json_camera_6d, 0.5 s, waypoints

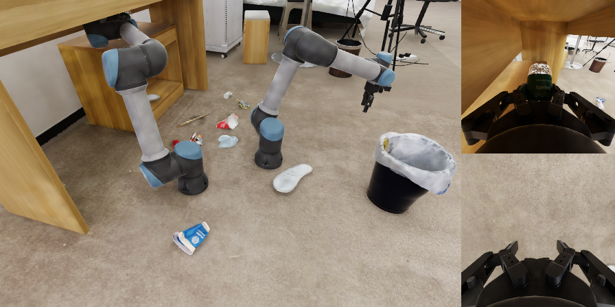R 767 -264 1442, -3 78 62, -30 59 -75, 85. L -565 -700 1311, 26 -30 92, 96 17 -21, 58. Camera 885, 0 -78 -63
{"right": {"position": [0.767, -0.264, 1.442], "rotation": [0.954, 0.210, -0.213, -0.298, 0.588, -0.752], "gripper": 0.085}, "left": {"position": [-0.565, -0.700, 1.311], "rotation": [0.092, -0.938, -0.333, 0.962, 0.170, -0.214], "gripper": 0.058}}

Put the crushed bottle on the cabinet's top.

{"right": {"position": [0.767, -0.264, 1.442], "rotation": [0.954, 0.210, -0.213, -0.297, 0.588, -0.752], "gripper": 0.085}, "left": {"position": [-0.565, -0.680, 1.329], "rotation": [0.109, -0.957, -0.269, 0.962, 0.170, -0.213], "gripper": 0.020}}
